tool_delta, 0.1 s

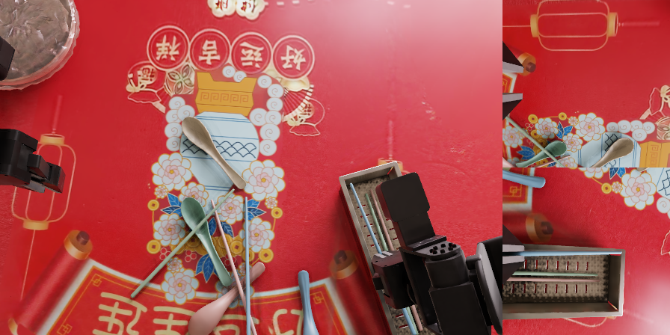R 189 762 89, -10 96 26, 94 1 33, 4. L -272 689 188, 25 97 -2, 96 -25 -7, 21. Camera 851, 0 96 29, 100 0 0

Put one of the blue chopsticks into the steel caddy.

R489541509497501505496 L500500500500500500501
